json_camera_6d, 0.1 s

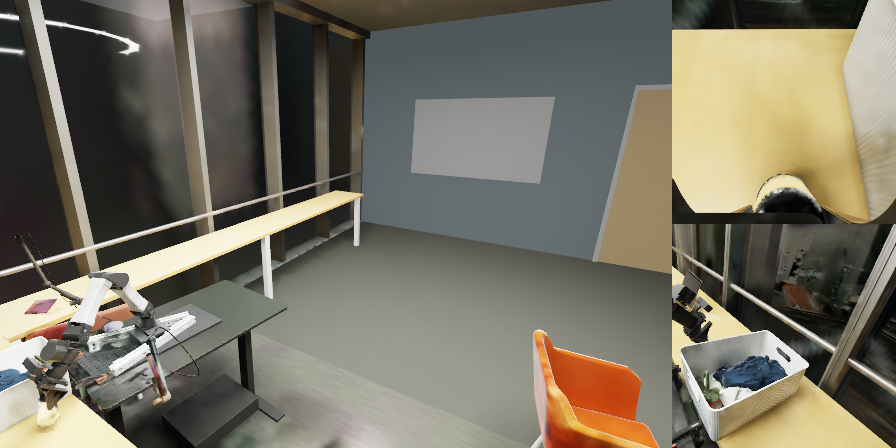R -1037 645 1263, -41 84 -36, -83 -19 52, 54. Camera 1090, 0 -95 -30
{"arm": {"position": [-1.037, 0.645, 1.263], "rotation": [-0.370, -0.516, -0.773, -0.831, -0.187, 0.523], "gripper": 0.054}}

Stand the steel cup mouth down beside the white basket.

{"arm": {"position": [-1.049, 0.661, 1.229], "rotation": [-0.321, -0.568, -0.758, -0.856, -0.168, 0.489], "gripper": 0.040}}
